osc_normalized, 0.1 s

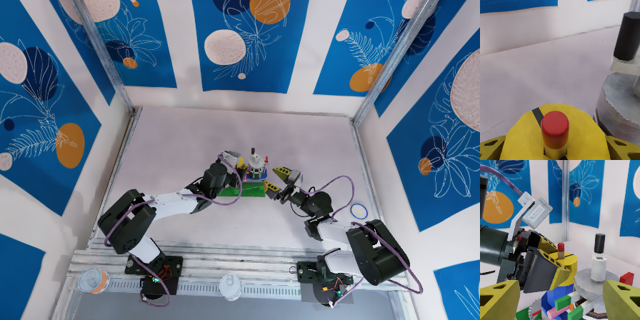R 268 -97 222, 55 82 18, 83 -55 0, 55. L 353 32 170, 84 -44 -32, -46 -89 1, 57. Camera -165 18 991, 55 0 -84, 4 -100 3

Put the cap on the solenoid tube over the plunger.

[0.000, 0.000, 0.000, 0.000, 0.000, 0.000, -0.19, -0.003, -0.002, 0.001, 0.000, -0.003, -0.015, 0.02]
